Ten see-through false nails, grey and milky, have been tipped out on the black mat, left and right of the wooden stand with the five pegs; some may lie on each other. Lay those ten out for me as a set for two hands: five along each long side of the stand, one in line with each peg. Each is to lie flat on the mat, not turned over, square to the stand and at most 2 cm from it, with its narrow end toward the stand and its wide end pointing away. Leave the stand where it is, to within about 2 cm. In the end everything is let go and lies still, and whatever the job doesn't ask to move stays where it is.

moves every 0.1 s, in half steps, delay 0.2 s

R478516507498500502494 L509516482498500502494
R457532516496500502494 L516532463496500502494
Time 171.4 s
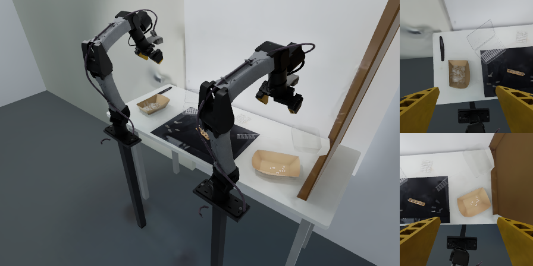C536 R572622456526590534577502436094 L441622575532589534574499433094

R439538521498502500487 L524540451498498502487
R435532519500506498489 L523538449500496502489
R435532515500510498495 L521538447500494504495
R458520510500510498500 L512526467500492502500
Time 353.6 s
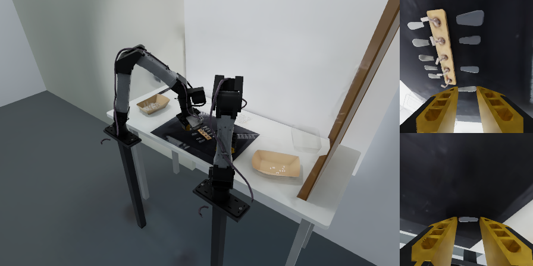C536 R528695479498600497599501483036 L489691523517598510416520449029

R500506498
R500506498
R498506498
R500506498
R500506498
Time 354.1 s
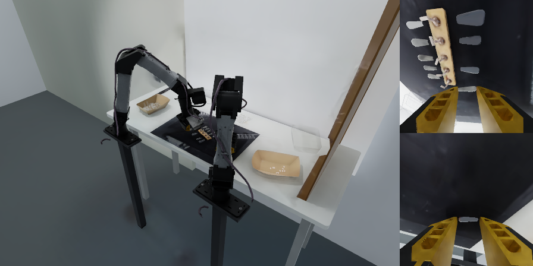C536 R528695479498600497599501483036 L489691523517598511417520449029

R500506498
R500506498
R498506498 L500502498
R500506498 L500504494502502500500
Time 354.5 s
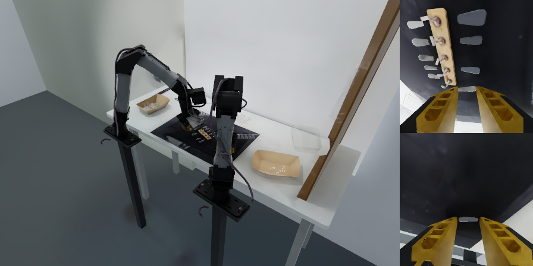C536 R528695479498600497599501483036 L489691523517598511417520449029

R500506498 L500510494
R500506498 L500512496500502500507
R500506498 L498510500
R500506498 L498506502
R498506498
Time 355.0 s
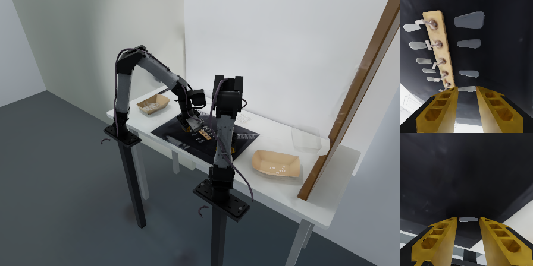C536 R528695479498600497599501483036 L489693522517598512416521449029

R498506498
R500506498
R500506498
R498506498
R498506498
R500506498
R500506498
R498506498498500500490 L500500498500500500514
R500506498498500500490 L500500498500500500506
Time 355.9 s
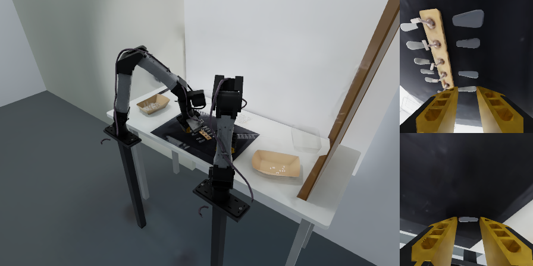C536 R528695479498600497599501483036 L489693522517598512416521450029

R498506498498500500494
R498506498
R498506498
R498506498
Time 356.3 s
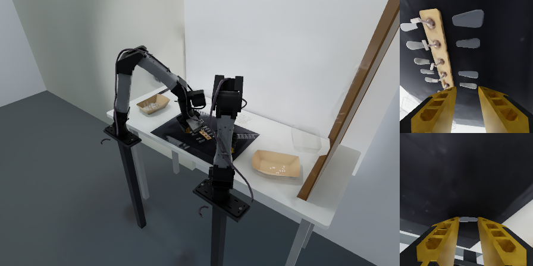C536 R528695479499600497599501483030 L489693522517598512416521450035

R500506498498500500507
R500506498 L512476503500500496500
R500506498 L522452505502500492500
R500506498 L522434503502500490500
R500506498 L526418501501502488500
R502480508504500500500 L499400520498502492500
R503454520510500500500 L478388539496502496500
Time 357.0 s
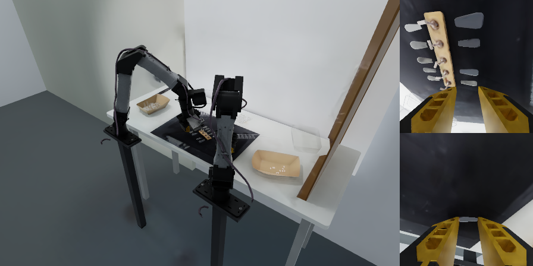C536 R528695479499600497599501483030 L489691522516598512416520449035

R503442522510500500500 L465402556496502494500
R503430530514500499500 L463426556494504494500
R503430530516500497500 L458448548494506496500
R490430537514490495500 L448464547492506500500
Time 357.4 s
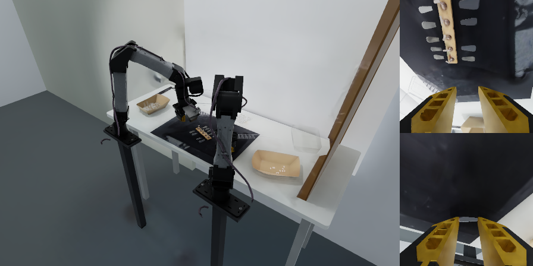C536 R528692479498600495599501483030 L483679529513598512417517448035

R474430545514480495500 L438476547492508502500
R465430554516472493500 L432480549492508502500
R472446543514478493500 L453484528494508500500
R466460546510476492500 L455484528494510500500
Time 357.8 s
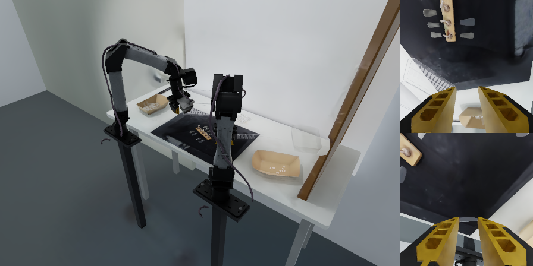C536 R526685482499600497599500488030 L475675539511599510417514446035

R457470552507474490500 L448486533492508502500
R447476561507470490500 L438486543492506504500
R443488561505468490500 L444486537494508502500
R441494563503468490500 L449488531494510502500
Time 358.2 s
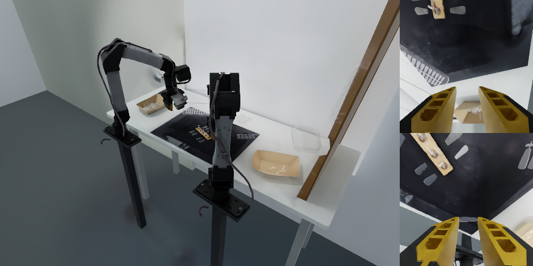C536 R519680489503600500600497501030 L466675546507600507417510446035

R439496563503468490500 L453488526492510502500
R439496565505468488500 L467496512490508504500
R439494567505466488500 L480504497490508506500
R445492565505468488500 L487508487488506507500
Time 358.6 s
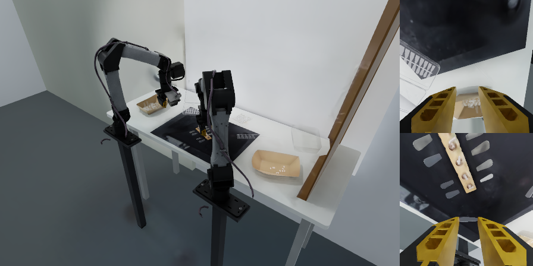C536 R509682498507600501598493518030 L457675553502600505416505446035

R451500559505468488500 L491508488490504504500
R458506550505470488500 L494502490492502502500
R464508544505470488500 L496498492494502500500
R474502535503476490500 L496498492494502500500
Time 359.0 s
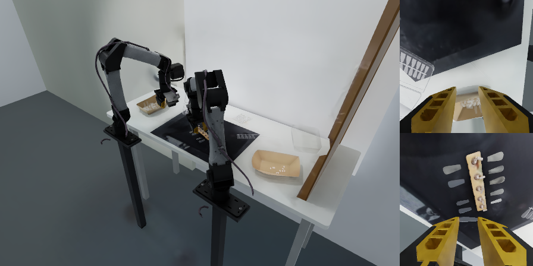C536 R500684507511599503593488533030 L456676553499600502415500448035

R483504527506476492500 L496498492
R491506520506478492500 L496498492
R495510514506478492500 L496496492
R496516504502478492500 L496496492
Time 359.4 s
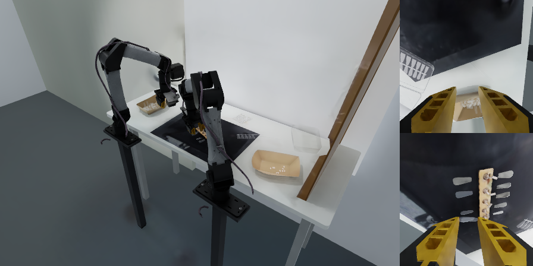C536 R497687510515599505588484544030 L456676553499600502414500448035

R498520498500480492500 L498496496
R498516496498482492500 L500496496
R496516498498488494500 L500496496
R496518500498492496500 L500496498
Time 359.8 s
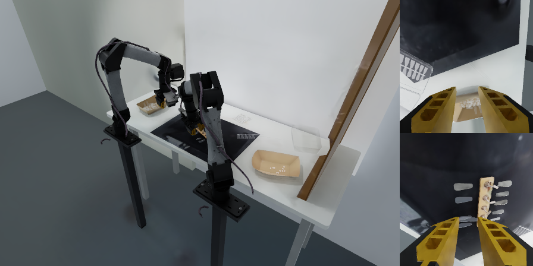C536 R497689512517598509584481551030 L455676552498600501414499449035

R496514498500494496500 L500496496
R496510496498494496500 L500496496
R496504498 L500496498
R494502500 L500496496
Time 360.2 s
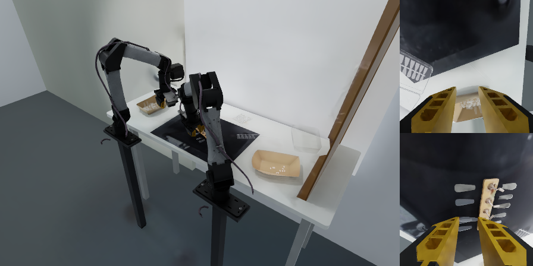C536 R497691512518598509582480554030 L455676552498600501414499449035

R494502500 L500496496
R494500500 L500496498
R494498500 L500496498
R494498500 L500496496
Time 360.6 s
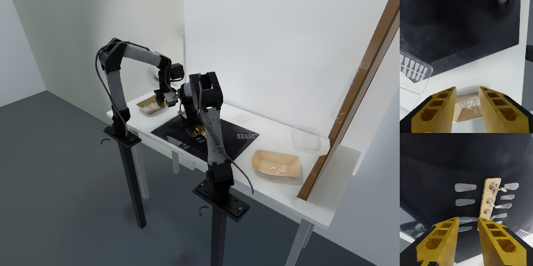C536 R497691512518598508582480554030 L455676552498600501414499449035

R494498500 L500496498
R494498500 L500496498
R494498500 L500496498
R496498500 L500496496
L500496496
L500496498
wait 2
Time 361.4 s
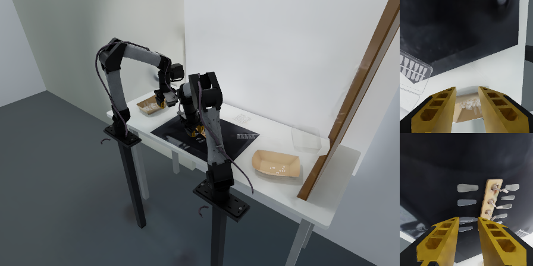C536 R496691512519598509581480556030 L455676552498600501414499449035

hold
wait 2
L502496500
R498498504 L502496502
L502496502
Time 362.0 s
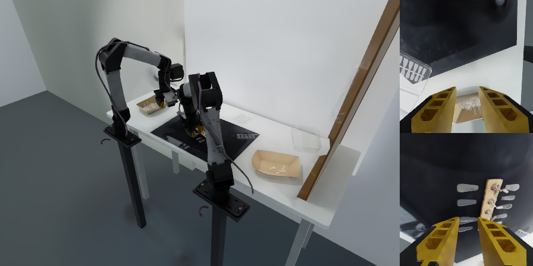C536 R496691512519598509581480556030 L455676552498600500414498449035

R498498504 L502496502
R498496504 L502496502
R498496504 L502496502
R498498504 L502496502
R500498502 L502496502
R496500502502508500500 L502496502
R496502502502514500500 L502496502
R496506502502512502500 L502496502
R498510504502510502500 L504496502
R500508502502508502500 L502496502
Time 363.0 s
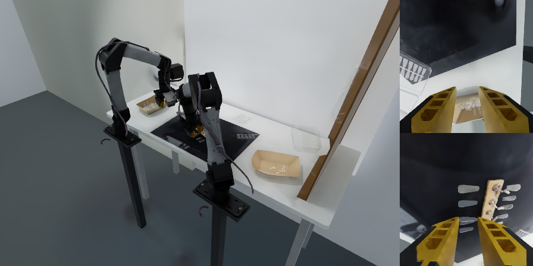C536 R496692512519598508581479554030 L455676552498600499414498449035

R500506502502506502500 L502498502
R500504502
hold
hold
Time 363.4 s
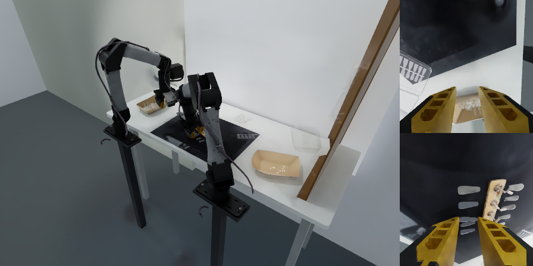C536 R496693512519598508582479553030 L455676552498600499414498449035

hold
hold
R502504498
R502504496
R502504496
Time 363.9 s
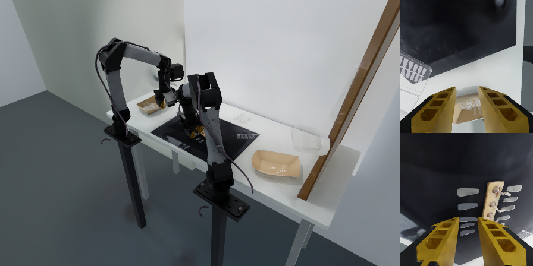C536 R495693512519598509583479552030 L455676552498600499414498449035

R502504494
R502502496
hold
hold
